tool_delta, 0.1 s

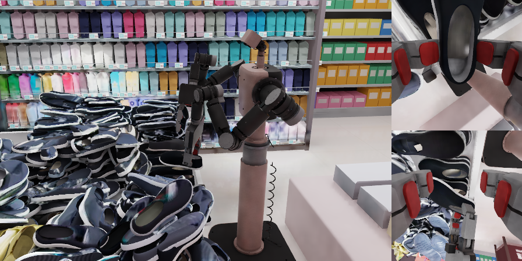R -48 669 1817, -12 93 -34, 99 15 7, 92. L -23 764 1631, -8 93 35, 41 -29 87, 32. Camera 1015, 0 34 94, 100 0 0

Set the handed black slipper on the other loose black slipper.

R497500500500500499500 L501495494499496516470
